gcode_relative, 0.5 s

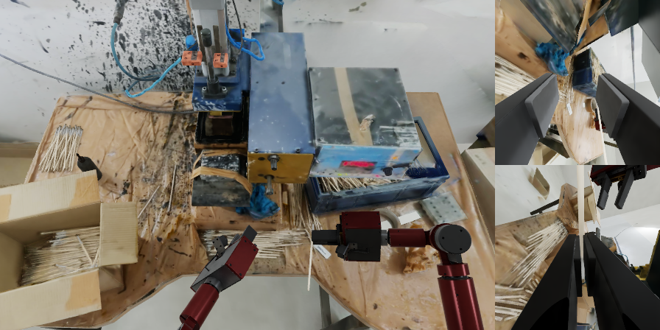R 505 -105 174, 7 96 -27, 26 24 94, 3. L 486 75 219, 82 -38 -43, 16 -58 80, 37. Camera 232 49 983, 51 3 -86, 3 -100 -1

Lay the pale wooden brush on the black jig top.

T1 G91 G1 X-2.4 Y-24.1 Z-34.5 A-18.6 B37.4 C-25.4 S0.0
T2 G91 G1 X0.0 Y0.0 Z0.0 A0.0 B0.0 C0.0 S35.9
